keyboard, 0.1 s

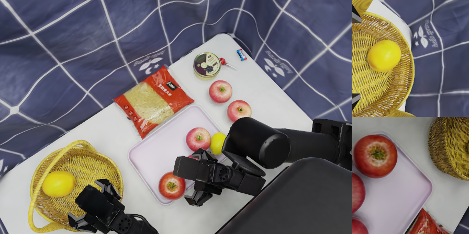R 38 735 63, -48 87 10, 20 0 98, 107. L -246 705 4, -76 55 35, 53 20 83, 93. Camera 832, 0 95 31, 100 0 0

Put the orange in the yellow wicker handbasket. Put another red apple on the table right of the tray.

R> a1 s1 q1 x1 L> d3 r1
